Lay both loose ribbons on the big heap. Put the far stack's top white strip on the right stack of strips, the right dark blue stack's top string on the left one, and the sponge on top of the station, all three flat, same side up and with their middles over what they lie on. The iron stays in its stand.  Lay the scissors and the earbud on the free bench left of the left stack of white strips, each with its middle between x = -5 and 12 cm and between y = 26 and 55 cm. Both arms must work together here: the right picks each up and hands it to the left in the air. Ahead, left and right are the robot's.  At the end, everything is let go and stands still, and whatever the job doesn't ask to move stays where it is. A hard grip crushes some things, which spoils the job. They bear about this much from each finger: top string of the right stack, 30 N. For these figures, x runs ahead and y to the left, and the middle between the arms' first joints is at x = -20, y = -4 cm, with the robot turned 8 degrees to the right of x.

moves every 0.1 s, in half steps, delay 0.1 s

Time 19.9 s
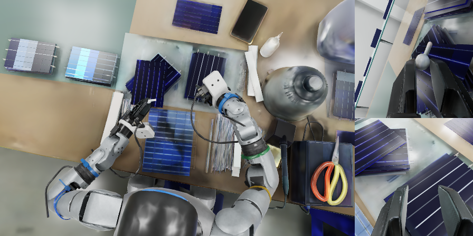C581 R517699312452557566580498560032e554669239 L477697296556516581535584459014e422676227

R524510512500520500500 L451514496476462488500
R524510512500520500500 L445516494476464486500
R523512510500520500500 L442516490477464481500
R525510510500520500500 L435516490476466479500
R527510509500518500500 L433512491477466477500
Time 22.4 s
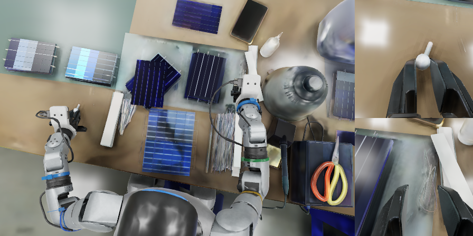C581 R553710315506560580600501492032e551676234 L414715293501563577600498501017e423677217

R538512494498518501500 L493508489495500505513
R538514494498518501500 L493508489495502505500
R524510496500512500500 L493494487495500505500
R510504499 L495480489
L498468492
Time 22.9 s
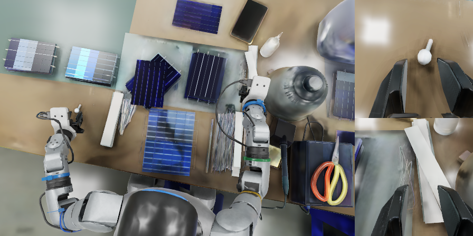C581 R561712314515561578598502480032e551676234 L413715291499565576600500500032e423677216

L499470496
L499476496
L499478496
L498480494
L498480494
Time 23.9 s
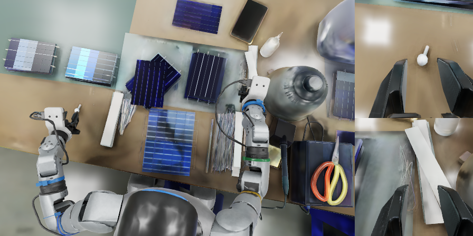C581 R561713314515560578598502480032e550676234 L413707290499565576600501500032e421674215

hold
hold
hold
Re476514504
Re456522507
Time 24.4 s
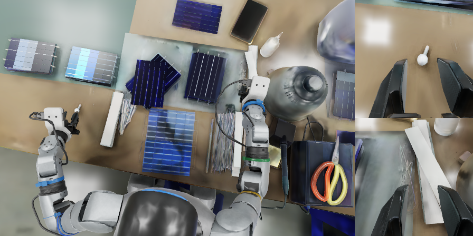C581 R560713314515560578598502480032e550676234 L413707290499565576600500501032e421674215

R503500497
R519498495
R505500497
R490504501
R490504501
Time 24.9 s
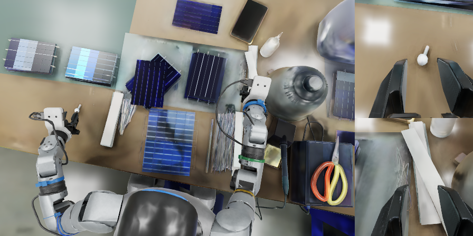C581 R561712314516560578598501480032e546678235 L413707290499565576600500501032e421674215

R496504499
hold
hold
hold
hold
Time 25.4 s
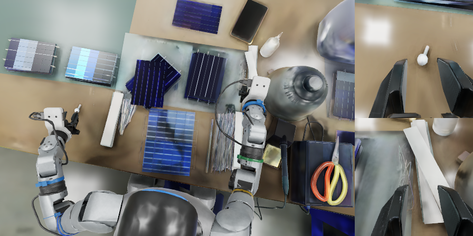C581 R561713314516560578598501480032e545678236 L413707290499565576600500501032e421674215

R497508519498498501500
R496516538
R497526544496496501500
R497536536
R501536520
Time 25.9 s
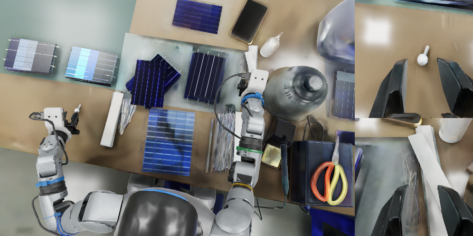C581 R560714321514561578598502481032e544675241 L413707290499565576600500501032e421674215

R502532508
R502518501
R498510501
R491510488
R484508479
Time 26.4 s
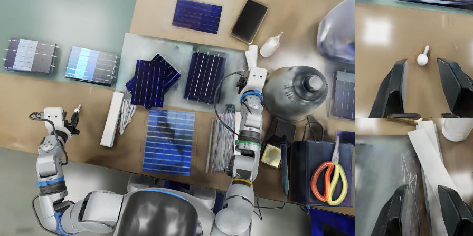C581 R561718323514560579598502481032e543673243 L413707290499565576600500501032e421674215

R478508473
R478508473
R483508482
R489508490
R498496486493498498500
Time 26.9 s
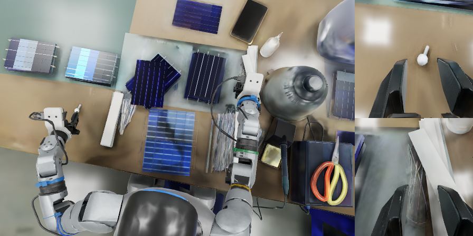C581 R558718319514560578598501482032e543677238 L413707290499565576600500501032e421674215

R504484476493498496500
R514482459491496488509
R521484453492494484509
R519490456491494482505
R509492473495496489500
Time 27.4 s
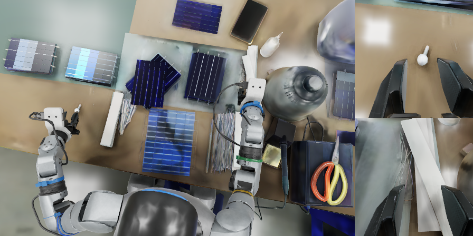C581 R562716310517565574598492485040e546679233 L413707290499565576600500501032e421674215

R507494478496496491505
R510496477494498491505
R514498476494498491500
R511498479496498493500
R509500481497498495500
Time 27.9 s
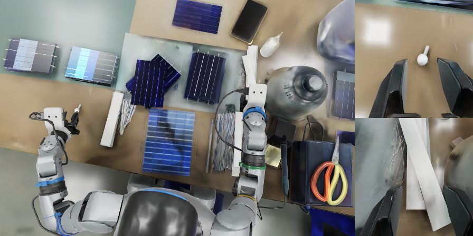C581 R564715305519566573598485487045e548680229 L413707290499565576600500501032e421674215

R508498483497498495500
R508500483497498495500
R510500483497498495500
R507500488
R506500492
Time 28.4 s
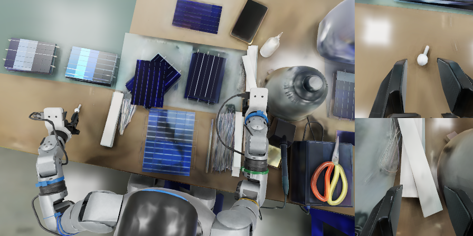C581 R565714303520566572598482489045e550680227 L413707290499565576600500501032e421674215

R503502495
R503504497
R503502497
R505504497
R503504497
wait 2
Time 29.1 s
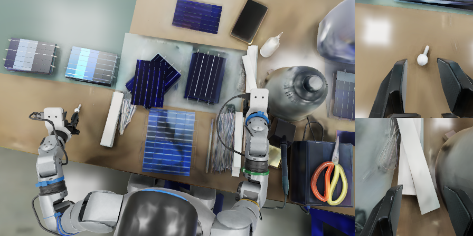C581 R566714302520567572598481490045e550680226 L413707290499565576600500501032e421674215

hold
R506510490492498500500
R510520483485496500500
R511526479482494501500
R503518489488494501500
R501514498494496502500
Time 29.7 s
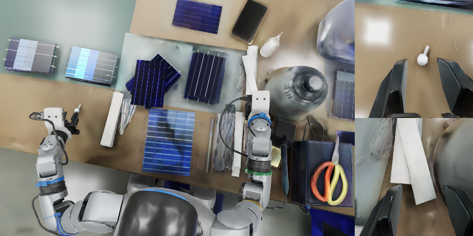C581 R568717299520572567598480493045e552679226 L413707290499565576600500501032e421674215

R499514504
R502514506
R500508506
R497502505
hold
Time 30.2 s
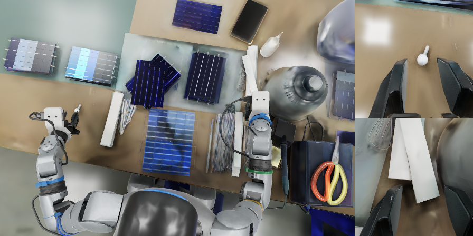C581 R568720299518573566598481494045e552679226 L413707290499565576600500501032e421674215

R499500502500500500492
R499500502500500500492
R499500502500500500484
R499498502500500500484
R499498502500500500484
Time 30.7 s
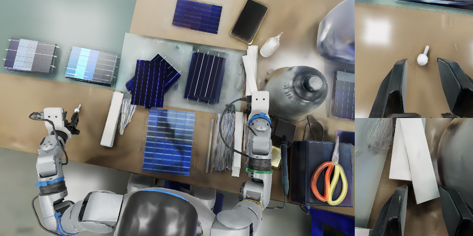C581 R568720299518573566598481494030e552679227 L413707290499565576600500501032e421674215

R500498500500500500488
R500500500500500500489
R500500500500500500492
hold
hold
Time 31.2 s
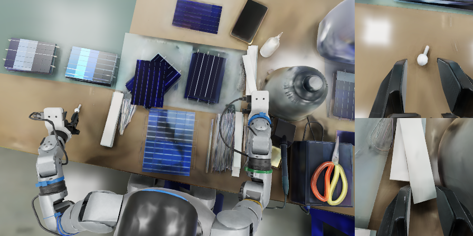C581 R567720299518573566598481494026e552679227 L413707290499565576600500501032e421674215

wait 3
R498496501504500499490
R496492501508500500490
R492492502508500500490
R490494503506500498490
R492498502
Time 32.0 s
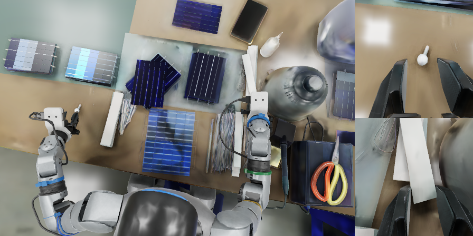C581 R566719299517571568598481494026e551679226 L413707290499565576600500501032e421674215

hold
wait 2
R502502506
R505500513
R509502518
R508502521
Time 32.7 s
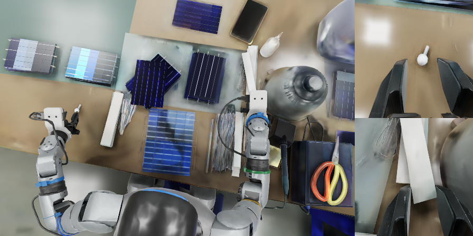C581 R566719301518570569598481494025e551679227 L413707290499565576600500501032e421674215

R505502513
R503502505
R498488492
R494474485
R471454468
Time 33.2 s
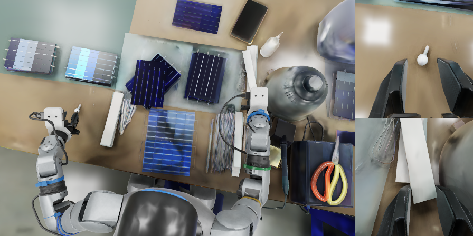C581 R567718302518571568598480494025e551679228 L413707290499565576600500501032e421674215

R450442457
R456456468
R478476485
R497494495
hold
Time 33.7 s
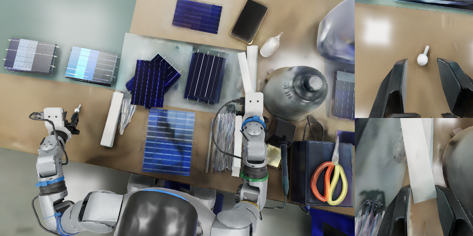C581 R561711297519570569598480494025e550680225 L413707290499565576600500501032e421674215

hold
hold
hold
R492502471497506505490
R485502442496512507490
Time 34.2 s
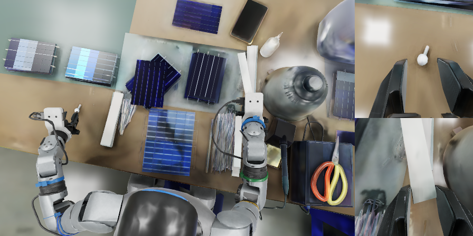C581 R560711296519571568598481494025e549681224 L413707290499565576600500501032e421674215

R478498423494514508490
R486492446497510505490
R485494444497510505490
R483498434495512505490
R475500420494514508490
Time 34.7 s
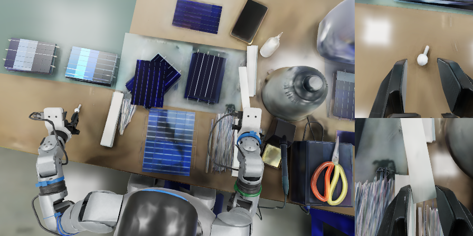C581 R556711280521575563598487484025e544685216 L413707290499565576600500501032e421674215

R483496444495508503490
R476496446496506507490e510496460
R469500438494506510490
R465506420493510514490
R476498446496506509490
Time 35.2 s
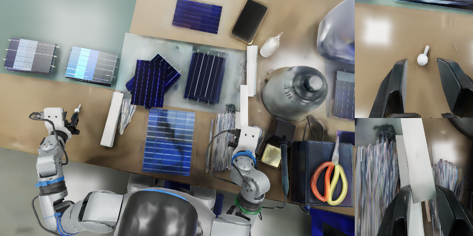C581 R553711267524578558596488475025e542686206 L413707290499565576600500501032e421674215

R480506447498502507490
R484520438e512466402
R489522433501502502490e518450386
R488520462
R483524484507500504490
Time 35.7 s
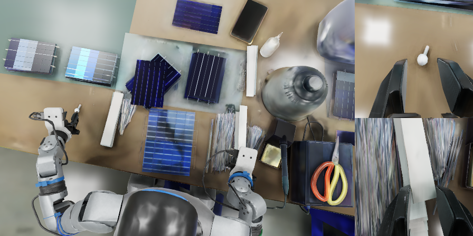C581 R551715251524580554595490472025e542681190 L413707290499565576600500501032e421674215

R492520492
R497512495
R497508495498498501514
R498508492496498501509
R498508492496500501505
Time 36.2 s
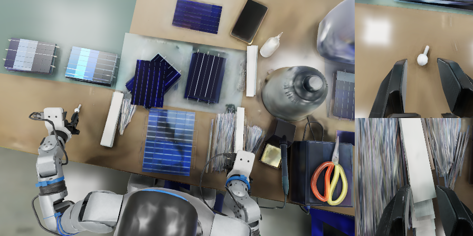C581 R549716251524578558596491472035e542677184 L413707290499565576600500501032e421674215

R498506492e509492494
R497492497511506503500e502480477
R496478501526512506500
R485466521537512507500
R476460541540506504500
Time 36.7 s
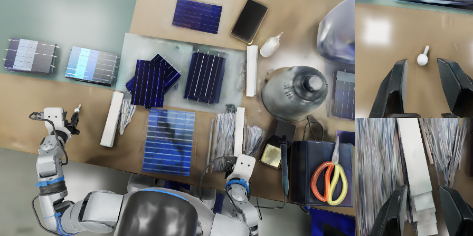C581 R549716250525575561594496467034e542675181 L413707290499565576600500501032e421674215

R455474555528492503492
R445490558515484500492
R438502555504478499492
R442512546499480498489e512530555
R448516538498482499491e513522548
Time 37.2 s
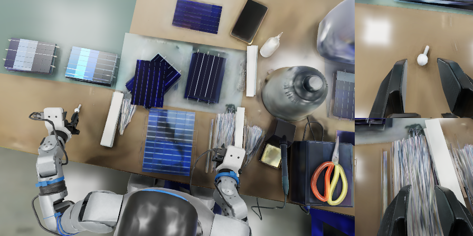C581 R537712264517564575597502476021e540680187 L413707290499565576600500501032e421674215

R454516531498484499495
R461514525498488501500
R471510516498490501500
R481512513
R484514510
